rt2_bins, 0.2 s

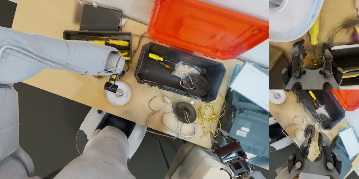R 353 -284 290, 39 55 -74, 89 -43 15, 21. L 337 211 15, -16 -3 -99, -21 98 0, 53. Camera 373 93 770, -9 -4 -100, 53 -85 -1

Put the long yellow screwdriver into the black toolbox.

0 127 126 132 128 129 127 211 128 128 128 128 128 128 141
